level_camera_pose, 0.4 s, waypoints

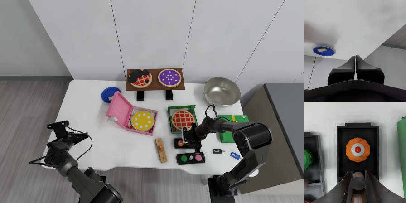R 199 945 348, -35 94 2, 1 -1 100, 15. L -367 781 321, -19 77 62, -96 -1 -29, 0. Camera 982, 0 84 55, 100 0 0
R550736337465594502501499600015 L408695330481577562404499471000

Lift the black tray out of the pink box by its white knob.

R550738337466594501501500600000
